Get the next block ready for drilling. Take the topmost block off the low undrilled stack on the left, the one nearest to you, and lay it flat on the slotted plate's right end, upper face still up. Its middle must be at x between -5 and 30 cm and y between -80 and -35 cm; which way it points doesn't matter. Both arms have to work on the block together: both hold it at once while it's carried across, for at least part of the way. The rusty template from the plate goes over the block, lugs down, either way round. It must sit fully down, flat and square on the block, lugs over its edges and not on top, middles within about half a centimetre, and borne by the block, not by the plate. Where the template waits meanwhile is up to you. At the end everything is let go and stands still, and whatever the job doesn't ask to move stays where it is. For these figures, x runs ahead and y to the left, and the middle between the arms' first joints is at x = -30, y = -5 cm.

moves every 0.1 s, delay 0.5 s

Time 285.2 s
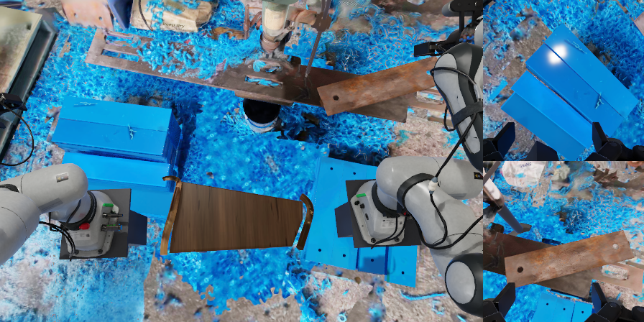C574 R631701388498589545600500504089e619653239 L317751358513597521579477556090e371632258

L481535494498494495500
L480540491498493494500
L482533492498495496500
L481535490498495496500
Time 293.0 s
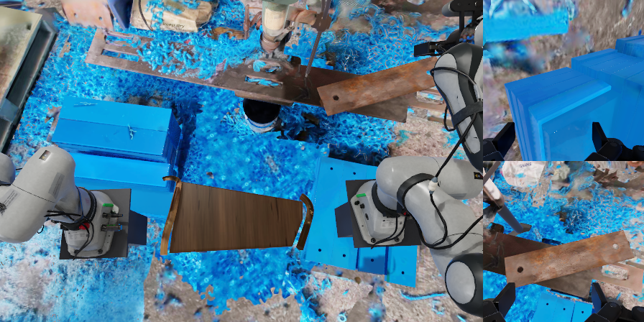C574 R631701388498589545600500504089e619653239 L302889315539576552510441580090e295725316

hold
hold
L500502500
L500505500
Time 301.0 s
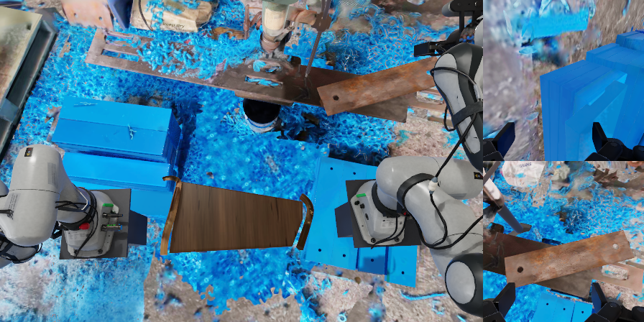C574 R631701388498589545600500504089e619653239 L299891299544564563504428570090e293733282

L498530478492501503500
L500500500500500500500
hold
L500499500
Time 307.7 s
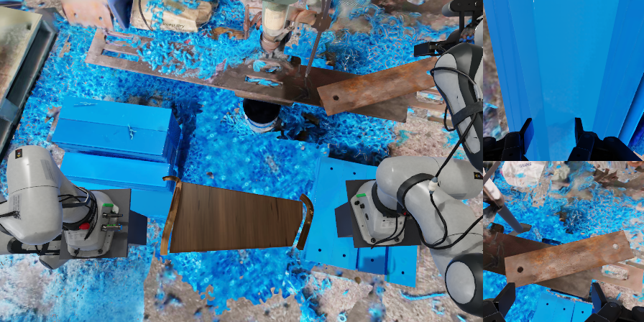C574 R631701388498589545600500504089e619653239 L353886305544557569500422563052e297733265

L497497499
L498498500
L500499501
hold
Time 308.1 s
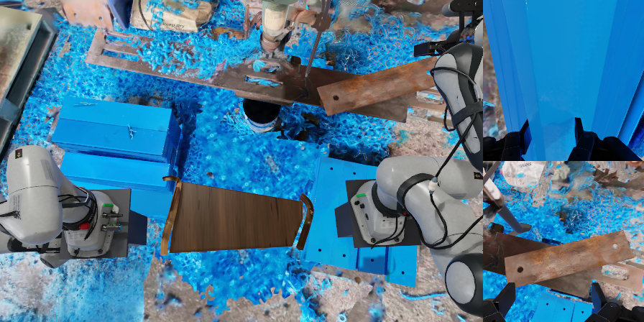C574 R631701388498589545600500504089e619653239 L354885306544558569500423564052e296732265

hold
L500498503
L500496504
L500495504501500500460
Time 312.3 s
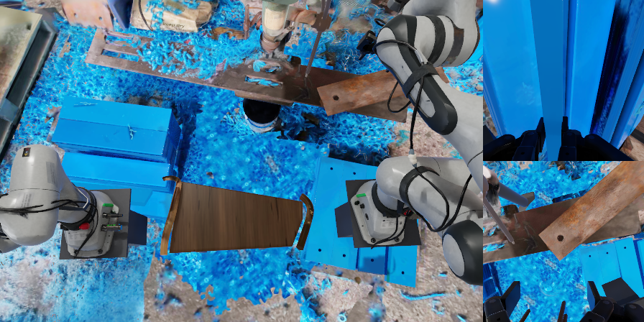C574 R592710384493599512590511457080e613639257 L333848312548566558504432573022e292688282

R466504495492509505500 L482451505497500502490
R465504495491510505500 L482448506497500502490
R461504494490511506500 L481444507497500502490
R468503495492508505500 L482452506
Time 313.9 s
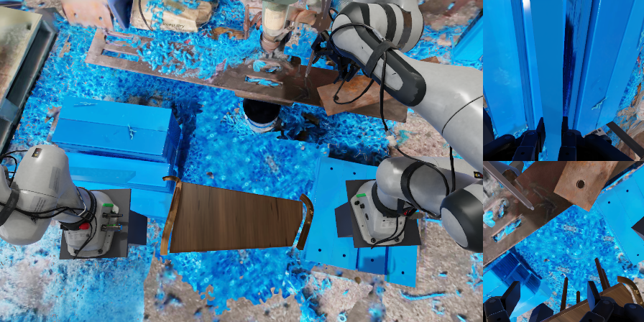C574 R558717381481598493567508426080e610631273 L326809327546576545503448585022e321643300

R463504500497509503500 L480461534499500503490
R461504501497510503500 L480461536499500503490
R456505501498511503500 L481459542498499503490
R464504501498509503500 L480463536500500503490
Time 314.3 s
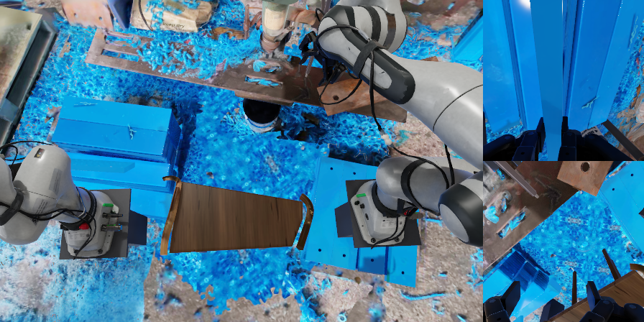C574 R548719381478597493560508421080e608630276 L326802335546578542502452588022e331637302

R463504501498509503500 L482461538500500504490
R462504502498510503500 L482459541500500504490
R458505502498511503500 L483457545499499503490
R466504501498508503500 L482461539500499503490
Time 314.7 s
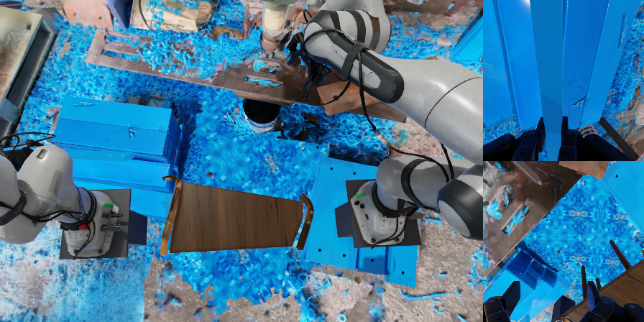C574 R539721381477597494553507416080e607629280 L327795344546580539502456590022e339634303

R465504502498508502500 L484458542500500503490
R465504505499509501500 L484457545500499503490
R461504507501510501500 L486454550499499503490
R470504507501508500500 L483458545500500503490
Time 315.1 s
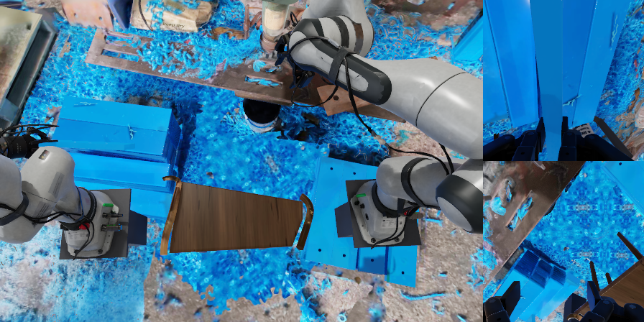C574 R530722381476597496547508412080e606629283 L329791352546581536502459591022e345631304

R470505507501508498500 L487455546501500503490
R470505509502508498500 L491454547501499503490
R464505510502509498500 L495452551500499503490
R471504508501507499500 L492456545501499503490
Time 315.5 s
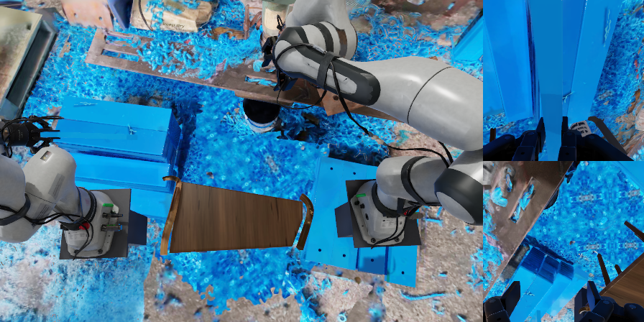C574 R518724380474596498538508408080e605628288 L333785360545583532501464593022e353629304

R469505508501507499500 L496454545501500503490
R468505509501508499500 L501453544501499503490
R463506509502509499500 L506451546500499503490
R469505507500506500500 L500455542501500503490
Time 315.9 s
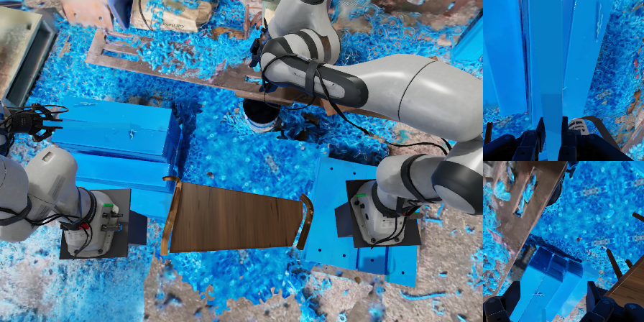C574 R509725381475597503531510406080e603628293 L337780368545585528500468595022e359628303

R466505506499506501500 L505454542502500503490
R465505508500507501500 L508454542502499503490
R459506508500508501500 L514453543501499503490
R464505503499506502500 L509456540502499503490e520498482
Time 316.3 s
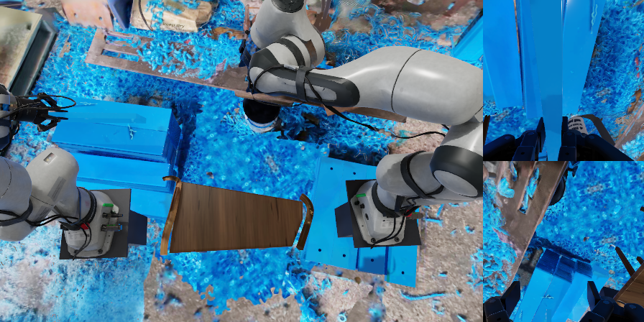C574 R500727382479597508524513404080e602628302 L344775374545586525499472596022e366627302

R462508502498505501500 L513456540503499503490e520499481
R463510504499506500500 L517456539503499503490
R461510505500507498500 L521456539503499502490
R469508503500505498500 L513459536504499502490
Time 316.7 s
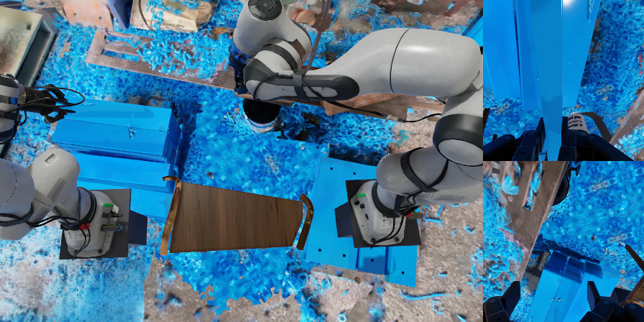C574 R492728384481597512517516403080e603629316 L352771379544587521499477597022e372626300

R468509504500505498500e472517519 L517460534504499502490
R468510507501505498500e469518514 L523461532504498502490
R465511509503506497500 L531462532504498502490
R472508506502505497500 L524463531505498501490
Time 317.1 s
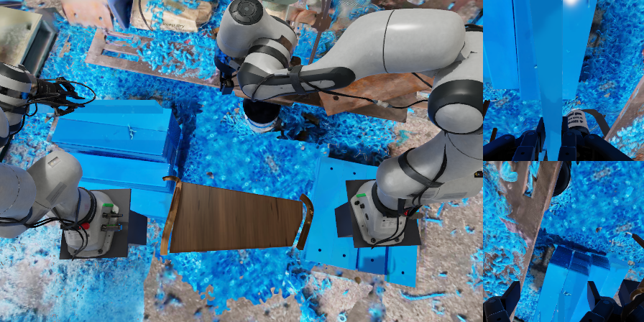C574 R481730384480597513511516402080e601634329 L362767382544588518499481598022e376626297

R470511505501504497500 L527463531506498501490
R469514509501504497500e466522508 L529464531506497501490
R467516512502504498500e463523504 L533464531506497501490
R472514510502503498500 L528465532507498501490
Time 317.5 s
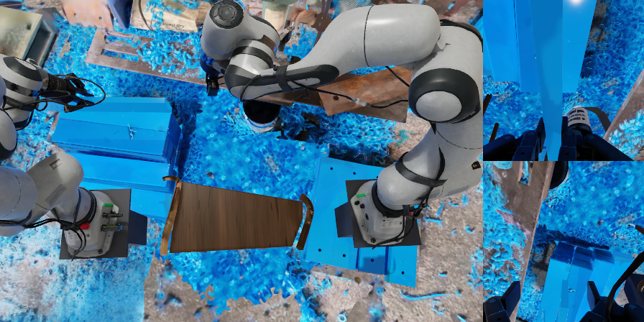C574 R472733385481597514507516401080e594638335 L371766383543589514499485599022e380626294

R474513505 L525465533507498501490
R478511504 L520465534508498501490
R482509506e476515497 L518466535508497501490
R484508507e478513494 L517466536508498501490
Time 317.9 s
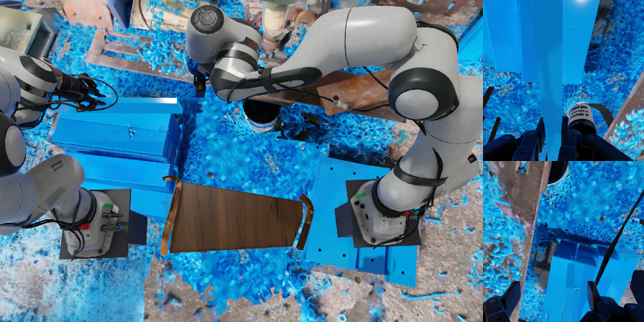C574 R463737386482597516504516401080e586643337 L382765382543590512499488599022e384627291

R486507504 L515465536508498500490
R487505501 L513465536508498500490
R489505499 L511465537509498500490
R491505501e486508493 L511465537509498500490
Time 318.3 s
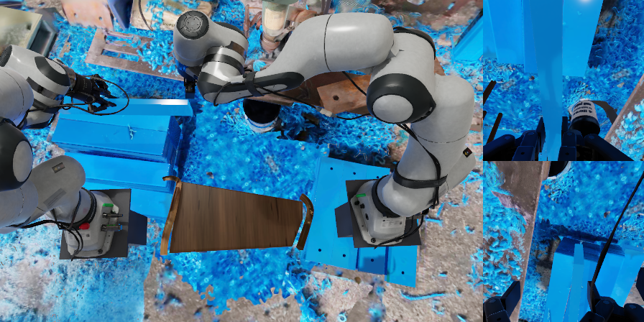C574 R457740387483597516504517402080e579647338 L389765381542590510499489599022e386627288

R492505501e485507491 L511465537509498500490
R491505501 L512465537509498499490
R491503499 L510464537509498499490
R493502498 L507464537509498499490
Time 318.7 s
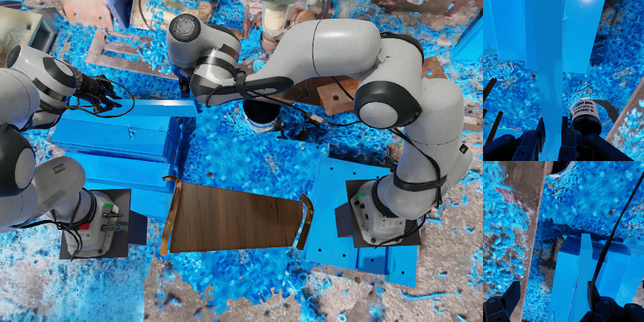C574 R453742389483597518503519402080e574650336 L394765380541591509499490600022e388628287

R496502499e493504496 L505465537509498500490
R498501500e494503496 L503465537509498500490
L503465537509498500490
R498500499 L504466535508499499490
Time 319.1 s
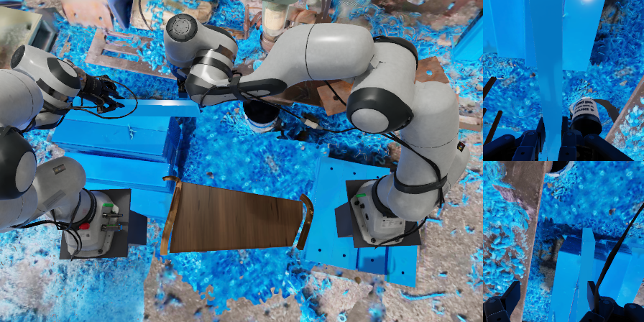C574 R452744389484597518502519402080e572651335 L396765380541591509499490600022e388628287

R499501498 L505473528506499499490
L504483517503500498490
L503494506
L500502499
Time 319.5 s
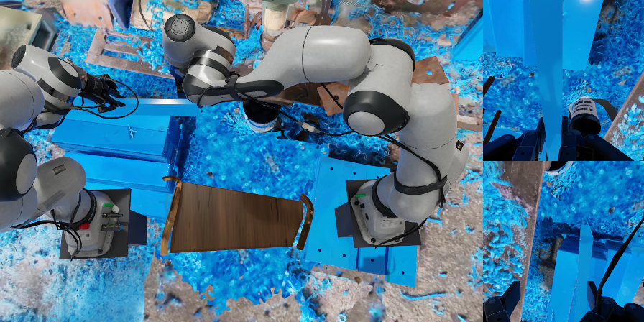C574 R451744389484597518502518402080e571652334 L397764382541591511498489599022e389628286

L498505497
L498505497
L498506498
L499506498
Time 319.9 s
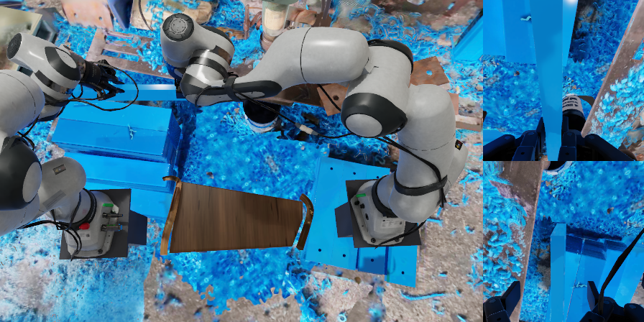C574 R450744389484597517503517402080e570652334 L398756390540590518497482598022e390628283

L499505499
L500504500
L500503501
L500502501
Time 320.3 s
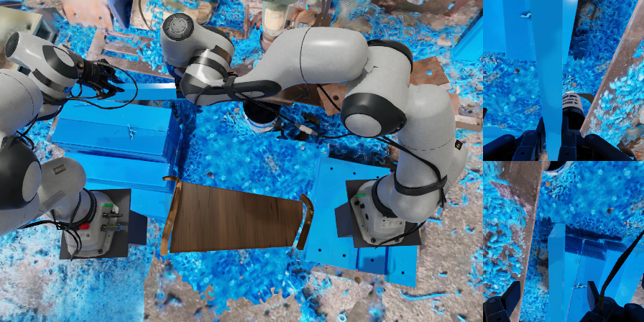C574 R450744389484597517503517402080e570652334 L398755390541589518496482598022e390628283

L499501502
L499500503
L499499503
L499499503
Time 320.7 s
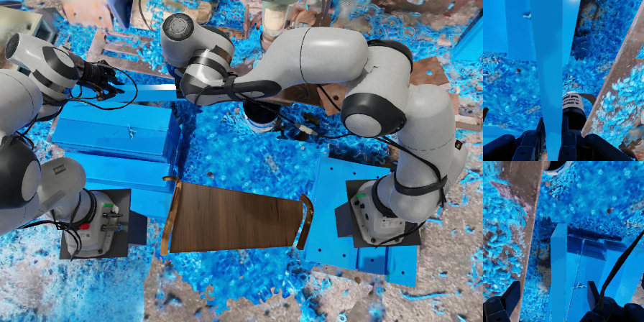C574 R450744389484597517503517402080e570652334 L398756389542589517496483599022e390628283

L500499502
L500499502
hold
hold
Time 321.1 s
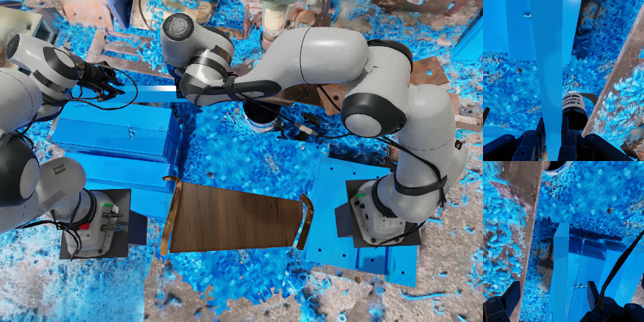C574 R450744389484597517503517402080e570652334 L398757389542589516497483599022e389628284

hold
hold
hold
R501509501500500500473
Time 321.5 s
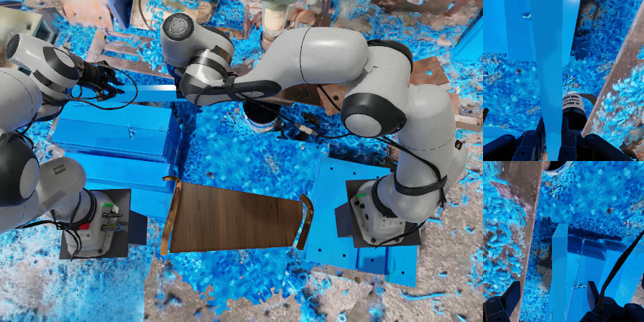C574 R450744389484597517503517402080e570652334 L398756389542589517497483598022e389628284

R501519503500500500473
R502528504500500500474
R501532505500500501489
R499529505e490506494
R498525504e490504491
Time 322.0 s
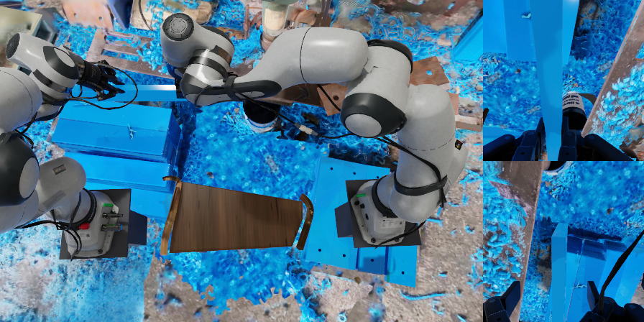C574 R450744389484597517503517402080e570653334 L398756390542589517497483599022e389628284

R498519503
R498514501
R498513501
R499513502
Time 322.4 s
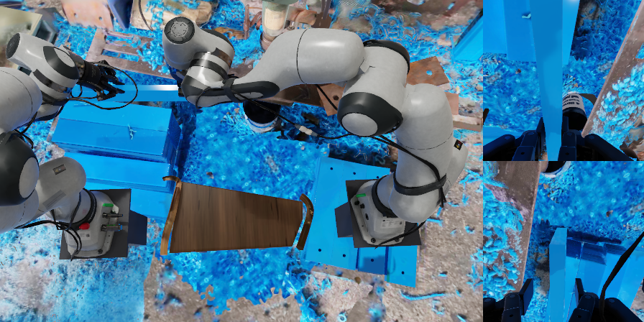C574 R451750390486598515502516401053e569654334 L398757389542589517497483599022e389628284

R500513503e495502492
R499513503500500503491e493502491
R498512503501500502491
R498509501501499502460
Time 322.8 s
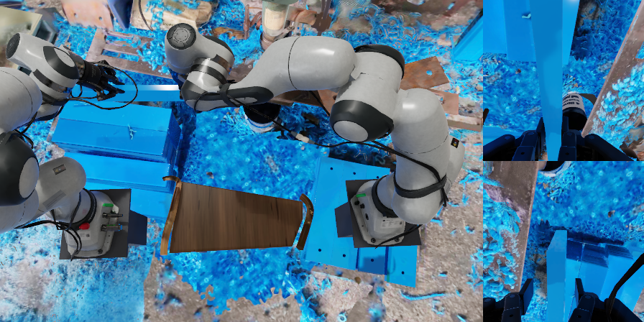C574 R451756390486598516502517401053e566656332 L398757390542589517497483599022e389628284

R498507500501499502460
R498506501501499502460
R499506502501500502472
R499505502501500502477
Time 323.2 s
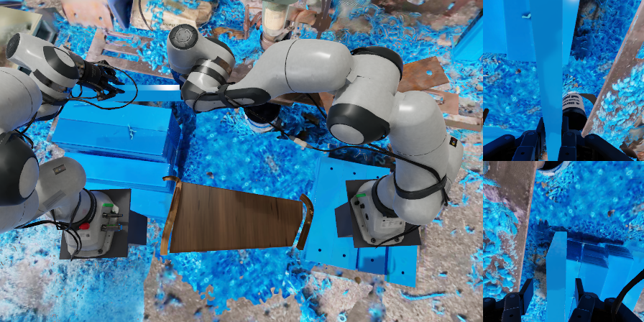C574 R452758391485598515502516401049e565656331 L398757390542589517497483599022e389628284

R500505502501500501477
R500504501500500501477
R501502501
hold
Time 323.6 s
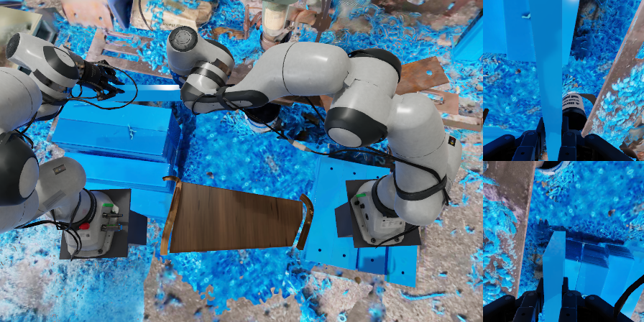C574 R451759391485598516502516401022e564657330 L398756390542589517497483598022e389628284

hold
hold
hold
hold
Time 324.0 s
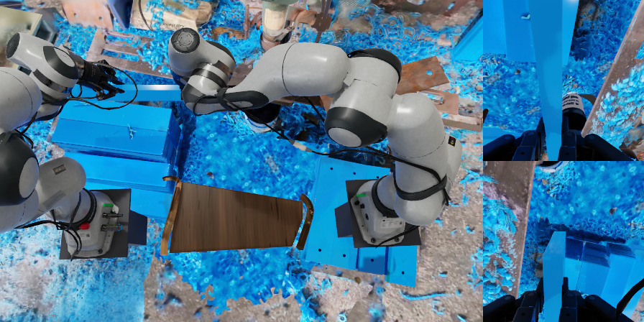C574 R451760391483597516502517401022e564657330 L398756390541589517497483598022e389628284

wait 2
R511500500 L511500499
R520500500 L521500499
R535499500 L535500499
R547496500 L547499500
R541492500e523471487 L541499501
R545489498e526469484 L544499500
R546488497 L545500500
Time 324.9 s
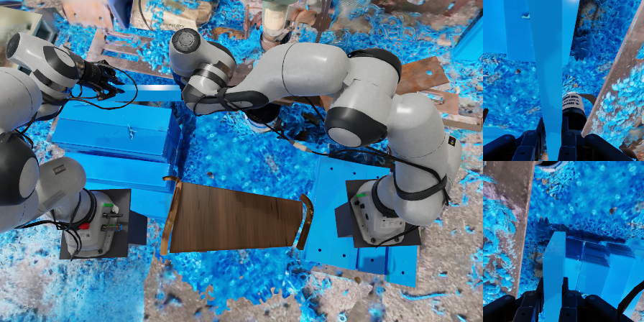C574 R452761391483597516502516401023e565655330 L399757389541590516497484599022e389628284

R544489496 L543501499
R548489495500500500490 L547502499
R551489495 L549502499501500499490
R547489496 L546503500
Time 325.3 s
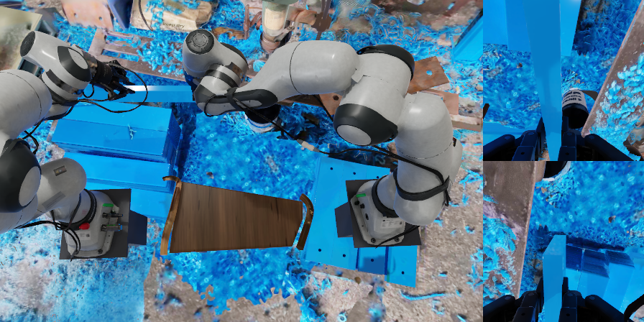C574 R461763392484598515502516401023e568651329 L408756389541590515497485599022e390628283

R549489496 L548503500
R550490497 L550503500
R547490497 L546503500
R549490497 L548503500
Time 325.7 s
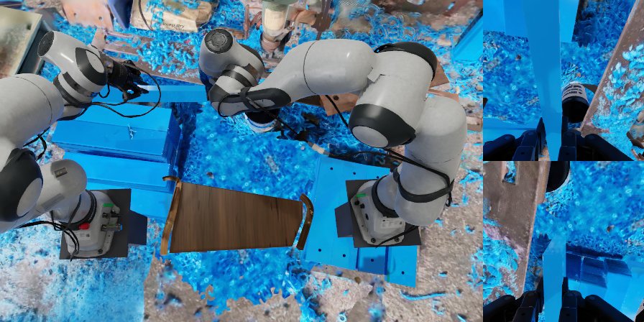C574 R475762391485598515502516401023e575644326 L422755389541590515497485599022e391629282

R550489497 L549503500
R547489497500499501490 L546503500
R548489497 L547502501501500499490
R549489497 L548502501
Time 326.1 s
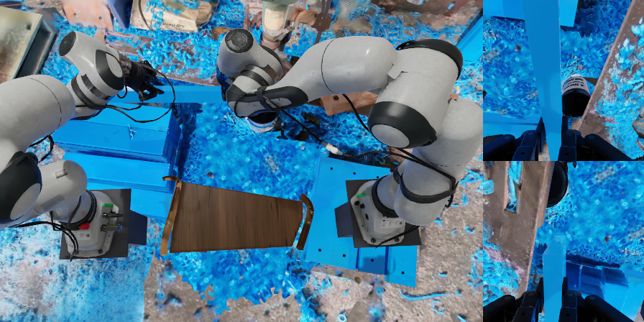C574 R488762391485598515502515401023e583639323 L435755388541590515497485599022e392629284

R545489497 L545502502
R547489497500501502490 L546502503
R549489497 L548502503
R546488497 L545502503501501499490
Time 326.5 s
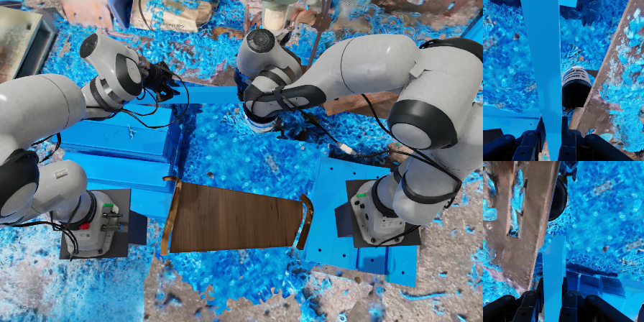C574 R502761391486598514503515401023e590634321 L449755387542589515496486599022e391628289

R548487498 L547502503
R550487497 L549502502500501496490
R548488497500500501490 L547503501500501496490
R546488496 L545503500500501496490
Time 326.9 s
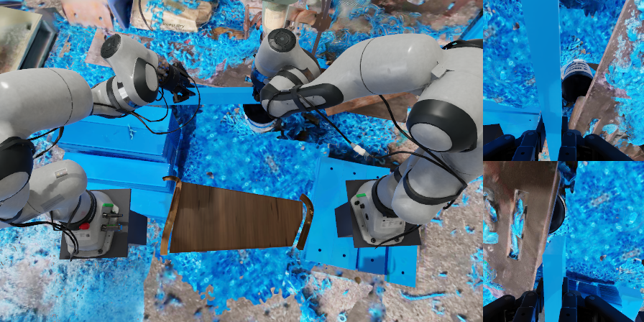C574 R515762390486598513503514401023e598631318 L462755387540590515496486599022e388628298

R541488496 L540502500501500497490
R535488497 L534501499
R529488497 L528500499
R521488497 L520499499
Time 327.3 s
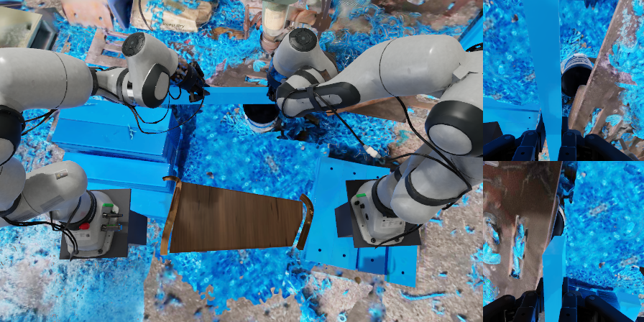C574 R526761390486598513503514401023e604629315 L473755387540591514496486599022e383629309

R517488498 L516499499
R515488498 L514499500
R514489499 L514498500
R515489498 L515498499
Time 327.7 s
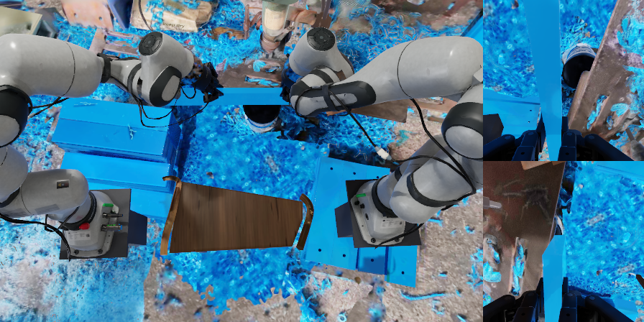C574 R538761389486598512503512401023e610627312 L485756387541590513496488599022e384632318

R516490498 L515498499
R516490498 L516498499
R514490498 L514497499
R511489498 L511497499
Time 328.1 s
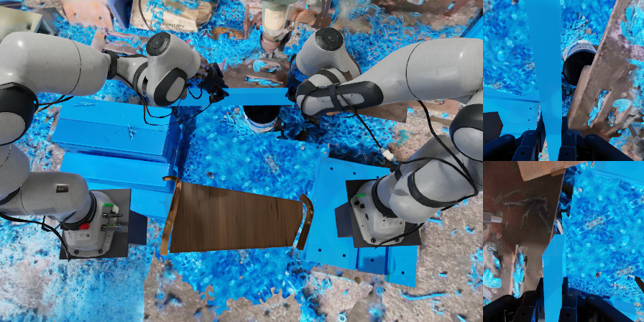C574 R541761389486598512502513401023e613627311 L488756387541590513496488599022e385634320

R508489498 L508497499
R506490498 L506497498
R506490498 L505497498
R505490498 L505497498
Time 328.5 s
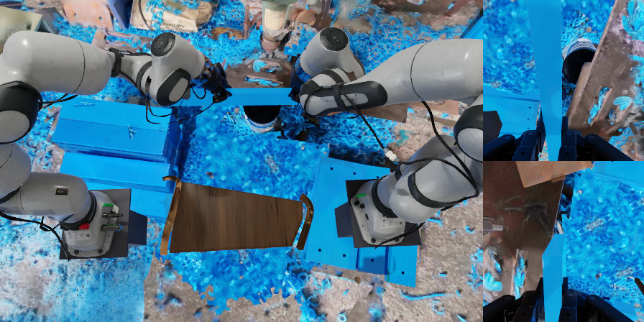C574 R544761389486598512502513401023e614627310 L491756387541590513496488599022e387634321

R505491498 L504497498
R503493498 L503498498
R501496498
R499498499 L498501498
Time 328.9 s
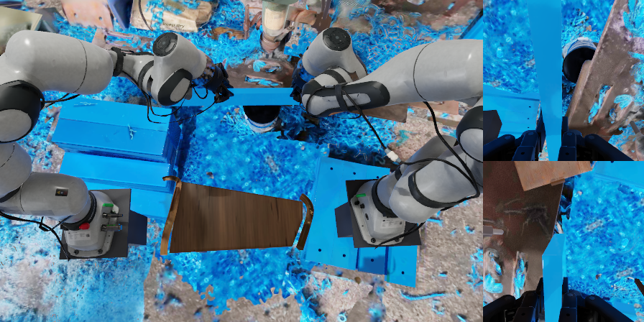C574 R544760389486598512502513401023e616626309 L491756387541590513496488599022e387635322

R498500500 L497502499
R498501500 L497501499
R498501501 L498500500
R499501502
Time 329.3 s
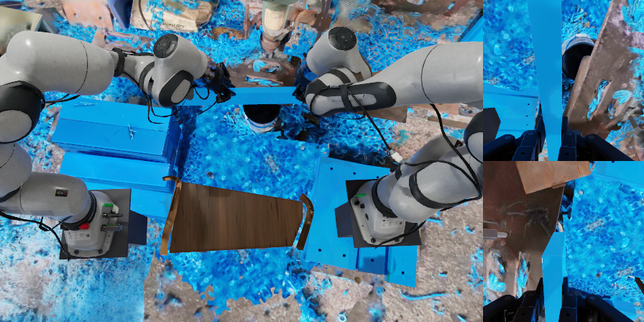C574 R546758389484598513502514401023e618626307 L493755387543589514496486599022e387635322

R499501502
R500502502 L499498501
R500502502
R500502502
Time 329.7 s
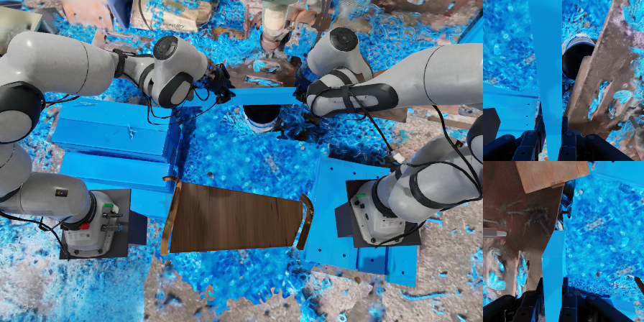C574 R546758388484598513502514401023e619626307 L493756386543589514496486599022e387635322

R500502502
R500502502
R500502501
R500502501
R500502501
R500503501
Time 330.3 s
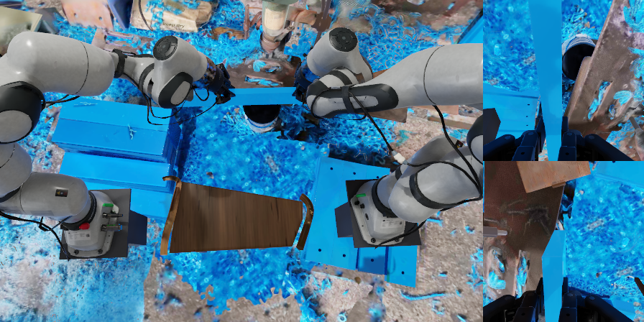C574 R546758388484598514503514401023e619626307 L493756386543589514496486599022e387635322

R500503501
R500502500
R501502500
hold
hold
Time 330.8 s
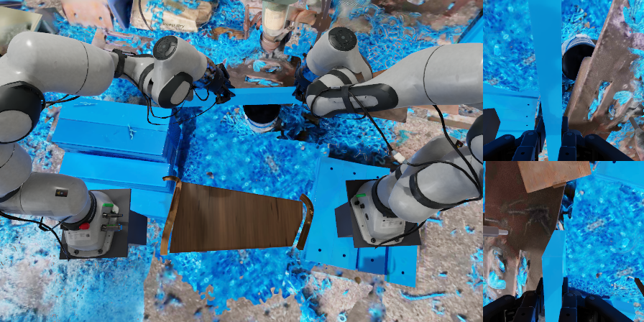C574 R546757389484598514503514401023e619626307 L493756387542589514495486599022e387635322

hold
R501501500499500500527
R501501500499500500527
R501500500499500500527
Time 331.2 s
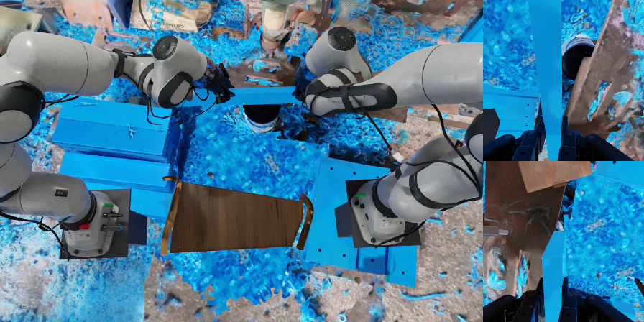C574 R545758389485598513503514401023e618626307 L492756387542589515495486599022e387635322

R499499500500500501519
R496497501500499501507 L502499499
R495497500 L503500499
R495497500 L503501498
R496498499 L503501498
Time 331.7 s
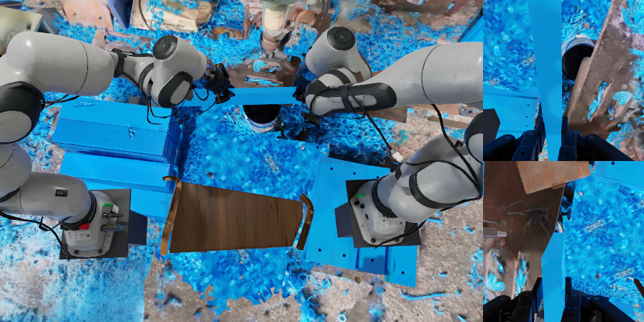C574 R547759388486598512503513401043e618626307 L492756387542590514496486599022e387634321

R497499498 L502501499
R497500498 L502501499
R497500498 L501502500
R498500498
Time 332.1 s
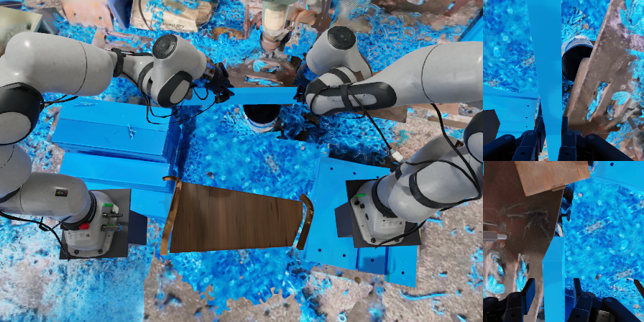C574 R546758389486598513502513401049e618626308 L492755387542590515496486599022e387634321

R499497498
R500494498
R503480497
R506466495
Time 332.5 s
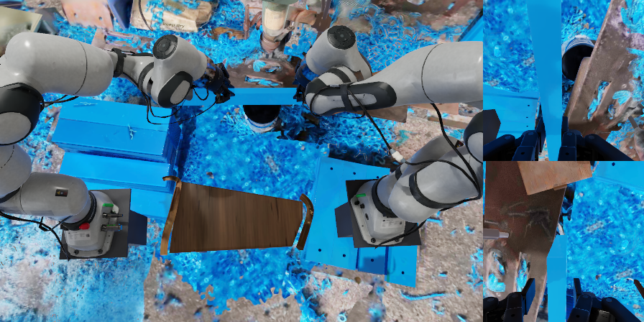C574 R546758389485598513504513401049e618626307 L492755387542590515496486599022e387634321

R520462498500501497495
R535463501501502493495
R548468505502502490495
R556477509501502489500
